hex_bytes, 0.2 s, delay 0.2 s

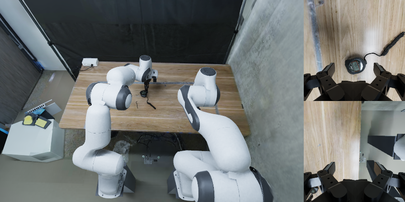R 249 874 508, 0 100 -1, -3 -1 -100, 85. L -48 1087 830, 0 100 0, -2 0 -100, 85. Camera 1175, -1 84 54, 100 1 0

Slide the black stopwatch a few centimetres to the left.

8008008008008008000038A883791B7FC80780085F
